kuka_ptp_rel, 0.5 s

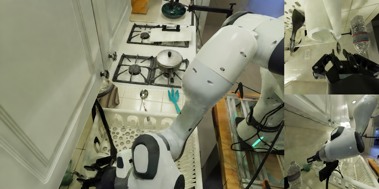R joints 20 33 17 -106 -107 133 134, 673 349 172, 86 -15 -48, 21 98 6, 38. Camera 447 557 852, 9 -65 -75, -99 -14 0

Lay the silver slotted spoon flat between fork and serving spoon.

PTP_REL {A1 -0.15, A2 1.94, A3 -0.40, A4 2.20, A5 -0.41, A6 0.26, A7 -0.57}
GRIP(38.0)
